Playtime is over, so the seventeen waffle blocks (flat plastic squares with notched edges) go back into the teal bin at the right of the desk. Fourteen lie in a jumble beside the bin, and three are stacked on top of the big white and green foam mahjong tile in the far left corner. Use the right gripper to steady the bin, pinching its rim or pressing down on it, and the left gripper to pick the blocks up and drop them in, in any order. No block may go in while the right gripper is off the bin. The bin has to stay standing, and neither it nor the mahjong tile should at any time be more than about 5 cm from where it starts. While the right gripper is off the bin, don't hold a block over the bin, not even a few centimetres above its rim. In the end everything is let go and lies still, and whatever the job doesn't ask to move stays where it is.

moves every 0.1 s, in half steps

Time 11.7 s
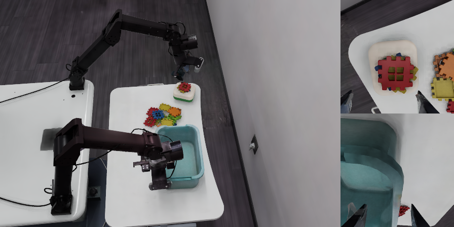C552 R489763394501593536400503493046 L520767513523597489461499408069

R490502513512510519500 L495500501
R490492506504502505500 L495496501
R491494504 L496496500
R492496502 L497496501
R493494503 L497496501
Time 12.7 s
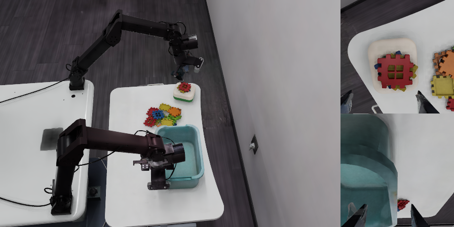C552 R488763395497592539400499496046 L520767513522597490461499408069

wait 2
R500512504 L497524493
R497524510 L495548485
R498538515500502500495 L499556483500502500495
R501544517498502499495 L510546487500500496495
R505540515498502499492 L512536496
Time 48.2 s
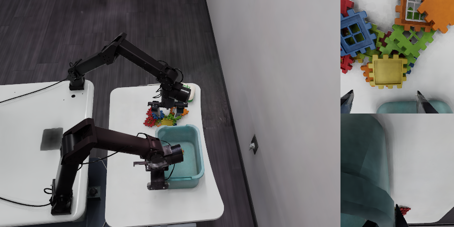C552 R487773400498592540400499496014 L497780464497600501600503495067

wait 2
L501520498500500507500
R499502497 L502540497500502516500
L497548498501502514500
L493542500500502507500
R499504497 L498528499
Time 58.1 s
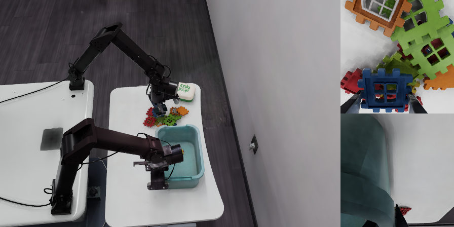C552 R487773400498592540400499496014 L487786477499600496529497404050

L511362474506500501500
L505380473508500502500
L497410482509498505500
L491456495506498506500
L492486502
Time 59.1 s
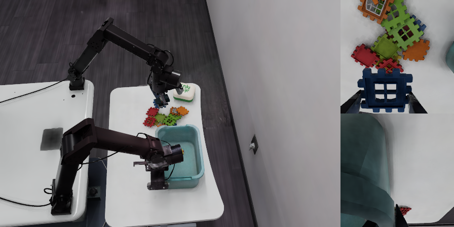C552 R487773400498592540400499496014 L489765472498600500529501404050

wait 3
L510488476496496495500
L517476452492492493500
L529468408485486486500
L537466380480482483500
L542478362476478481500
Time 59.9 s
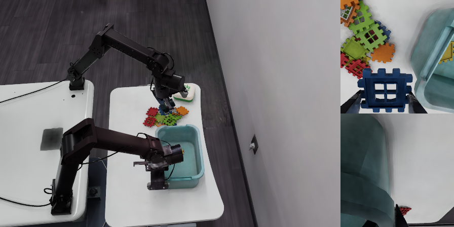C552 R487773400498592540400499496014 L497759454510599492537489408050

L545490359476476481500
L549512364476476481500
L550526369477476479500
L540546410481480482500
L530560446484484484500
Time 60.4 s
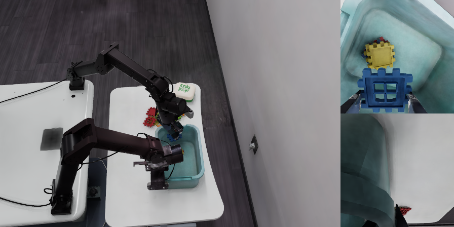C552 R487773400498592540400499496014 L505767427524595481549471417050

L525544473488488486518
L524520487489490487518
L517496491492496490511
L511486493493498491500
L509482493494500494500
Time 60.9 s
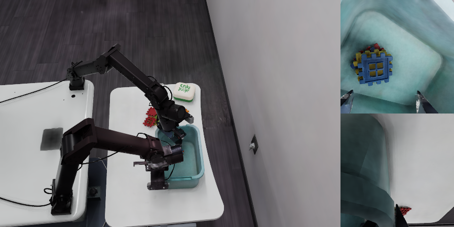C552 R487773400498592540400499496014 L507774426529593479552466421067

L507484492496500495500
L506486494
L506488494
L505488496
R499502497 L502490497
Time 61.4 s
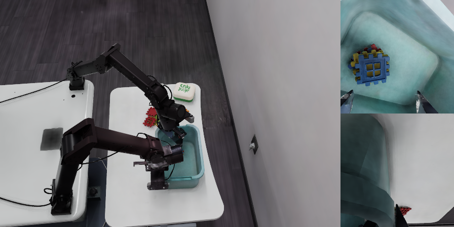C552 R487773400498592540400499496014 L508772425531593478551464422067

L502494497
hold
hold
hold
R499502497
R499504497
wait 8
L496474502501496503500
L494444506501492505500
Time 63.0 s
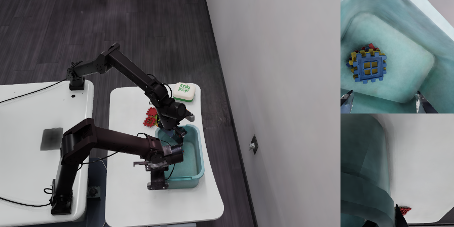C552 R487773400498592540400499496014 L508768425531592477552463423067

L464434544500484507500
L435444585503478511500
L423464610501474510500
L424480615499474506500
L422498619500474507500
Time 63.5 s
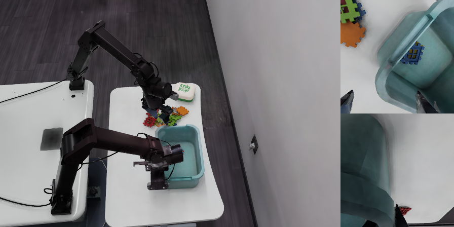C552 R487773400498592540400499496014 L490760446525595484567471432067

L421500616500474507500
L422504612499476506500
L422512612499476506500
L452560581499476506500
L481604547499476509500
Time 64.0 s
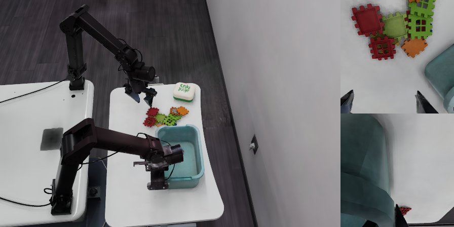C552 R487773400498592540400499496014 L473764470521597489580476445067

L505612515499480506500
L517594499498482503500
L519560492497488501500
L512540496499492502500
L506518501
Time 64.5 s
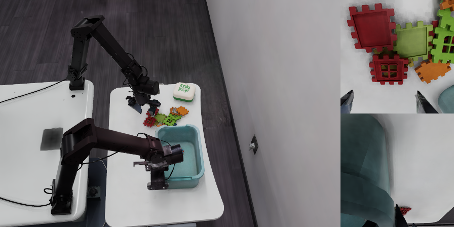C552 R487773400498592540400499496014 L475785471517598491587480454067

L503508502
hold
R499502497
hold
R499502497
hold
R499502497
hold
L501520498
L505538496
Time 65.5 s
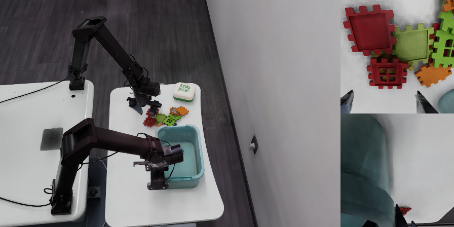C552 R487773400498592540400499496014 L476788471517598491587480455067

R499502497 L506544494
L507538492502500501500
R499504497 L506528494
R499504497 L505520496
L505510496
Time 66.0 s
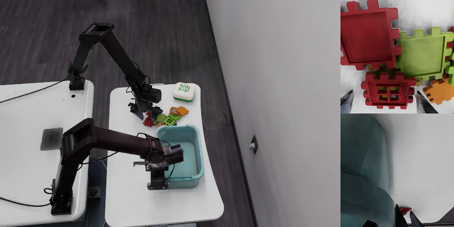C552 R487773400498592540400499496014 L476796470516598491588482455067

L504506498
L503502499501500498478
L503500499501500498478
L502500501501500498488
hold
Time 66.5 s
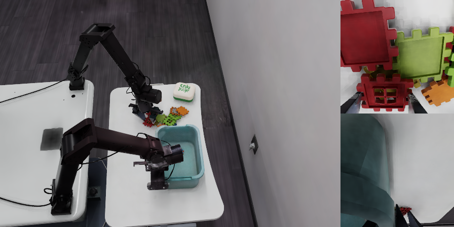C552 R487773400498592540400499496014 L477796469517598491588481456050

hold
hold
L499480502502500501506
L499458502
L505418491504512505500
L510394483507526509500
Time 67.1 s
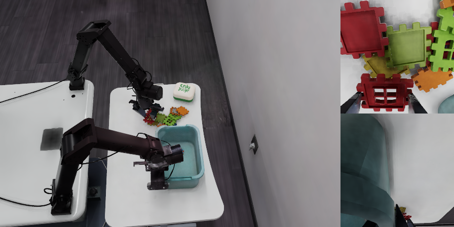C552 R487773400498592540400499496014 L479786468515598492586483452050

L509386477513548517500
L504392477520562526500
L497422482520556526500
L488448493516544524500
L486474503511524516500
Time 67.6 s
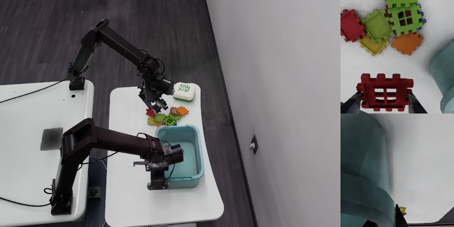C552 R487773400498592540400499496014 L483766462502600499566498425050

L490490506505512508500
L492498505502504504500
L495498501
L495498501
hold
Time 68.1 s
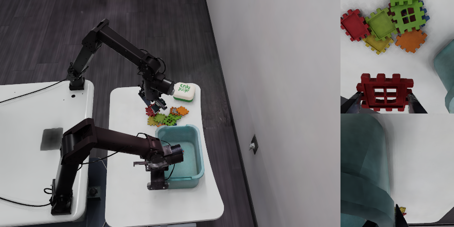C552 R487773400498592540400499496014 L482765463499600501562501422050

hold
hold
hold
hold
L514488480497508493500
L525476462494514490500
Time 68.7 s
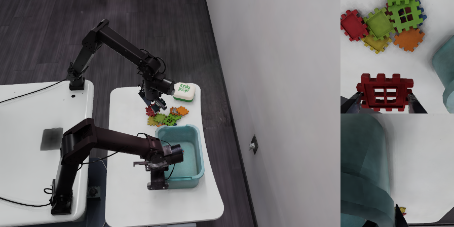C552 R487773400498592540400499496014 L482764462499600501561501421050

L548468426492524481500
L561468406491530476500
L568480394490536473500
L573490392490536473500
L574516395490536473500
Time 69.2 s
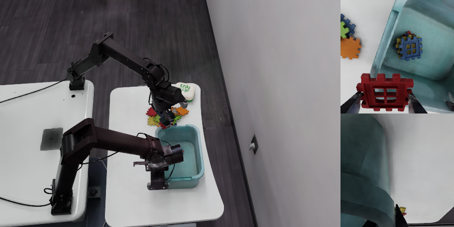C552 R487773400498592540400499496014 L497758440517598490539484409050

L571534400489536472500
L554550430491530476500
L537554457492522479500
L525540478491514483518
R499502497 L519520483491510488518
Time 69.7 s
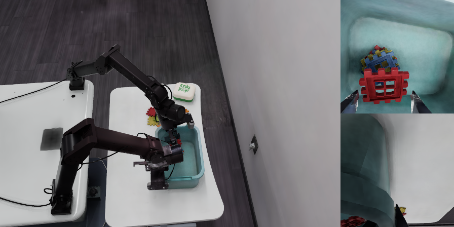C552 R487773400498592540400499496014 L506773426528594481515476404061

L517492487490506489511
L512484491492502493500
R499502497 L509486493496502495500
L508488495496500495500
L508488495495500497500
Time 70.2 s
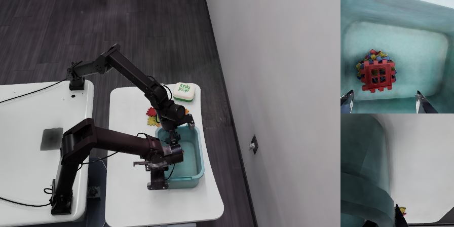C552 R487773400498592540400499496014 L507773425530593479513474404067

L508488495
L505488496
L505490496
L504494498
hold
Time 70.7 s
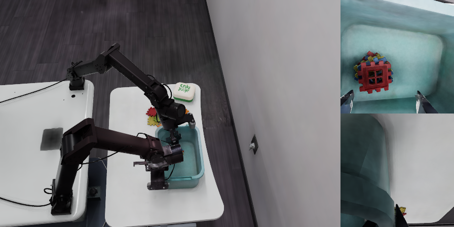C552 R487773400498592540400499496014 L508771425531592477513472405067

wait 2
R499502497 L500476500503506502500
L499450502507510504500
R499502497 L478446541514520511500
L453464583522528518500
L440486616523532521500
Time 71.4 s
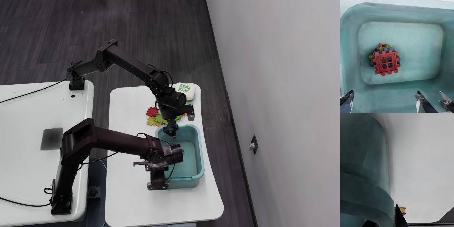C552 R487773400498592540400499496014 L504760433523595480502479402067

R499502497 L442494628522532518500
L440508627520532517500
L439512626520534517500
R499502497 L440510625519534516500
R499502497 L440510627520534517500
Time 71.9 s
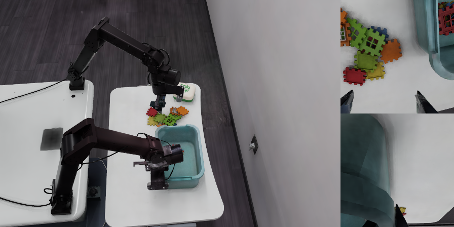C552 R487773400498592540400499496014 L491759464508599491481493402067

L440518625520534517500
R499502497 L439526622520536517500
L458570582514524511500
L478610541508512507500
L494612510502506501500
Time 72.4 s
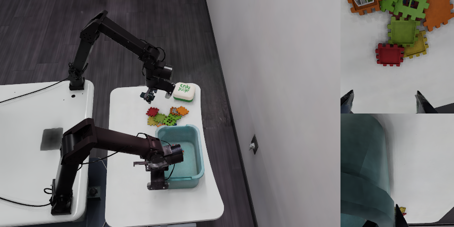C552 R487773400498592540400499496014 L481773484498600500466500406067

L502594504
L504562500
L500544500
L495524501
R499502497 L492516502
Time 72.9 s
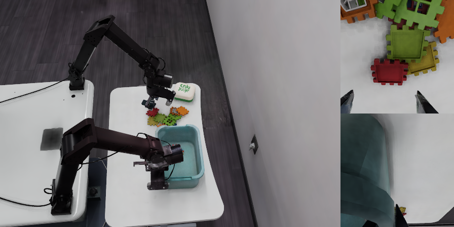C552 R487773400498592540400499496014 L483783484501600500465500406067

L492510502
L492510502
L491510504501502505500
L492508502
R499504497 L495504501
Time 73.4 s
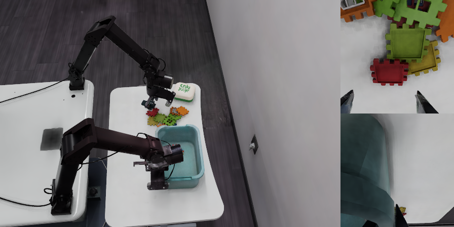C552 R487773400498592540400499496014 L482784484500600500464500407067

L495504501
hold
hold
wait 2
L500520500
L498540499
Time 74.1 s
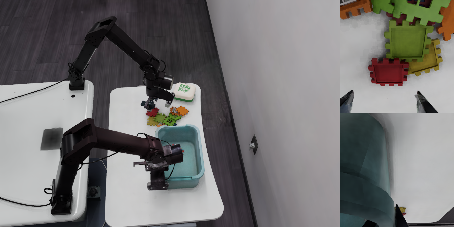C552 R487773400498592540400499496014 L481786484498600500464500407067

L501548498
L507544497
L509532496
L507524497
L505514499
